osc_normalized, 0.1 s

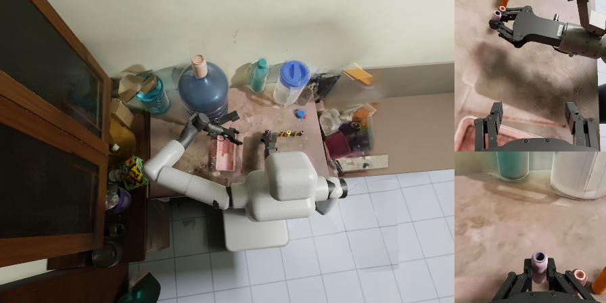R 406 -75 74, 93 -12 -34, -11 -99 4, 15. L 341 111 189, -11 -75 -65, -93 -14 33, 71. Camera -104 215 1419, 29 -3 -96, -8 -100 0

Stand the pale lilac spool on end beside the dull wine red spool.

[-0.001, -0.004, -0.002, 0.005, 0.007, -0.011, 1.00, 0.000, 0.000, 0.000, 0.000, 0.000, 0.000, -0.98]
